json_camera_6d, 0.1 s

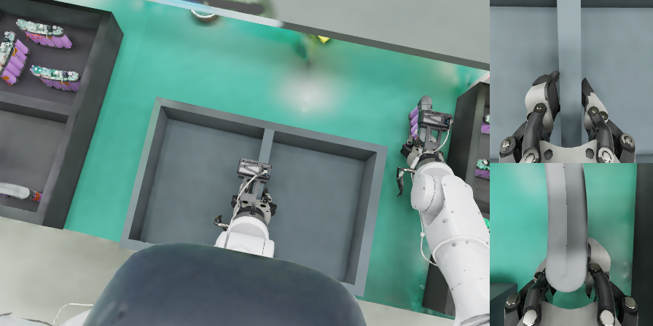R 438 -56 1068, 14 -52 84, 98 19 -5, 23. L 29 67 981, 12 -42 90, 98 19 -4, 25. Camera 1068, 0 -22 -98
{"right": {"position": [0.438, -0.056, 1.068], "rotation": [0.133, -0.836, -0.533, 0.982, 0.186, -0.046], "gripper": 0.023}, "left": {"position": [0.029, 0.067, 0.981], "rotation": [0.157, -0.887, -0.435, 0.980, 0.193, -0.041], "gripper": 0.025}}

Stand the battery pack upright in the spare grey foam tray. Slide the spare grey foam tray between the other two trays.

{"right": {"position": [0.438, -0.062, 1.027], "rotation": [0.131, -0.830, -0.542, 0.982, 0.184, -0.045], "gripper": 0.000}, "left": {"position": [0.035, 0.046, 0.965], "rotation": [0.224, -0.865, -0.448, 0.959, 0.278, -0.057], "gripper": 0.000}}
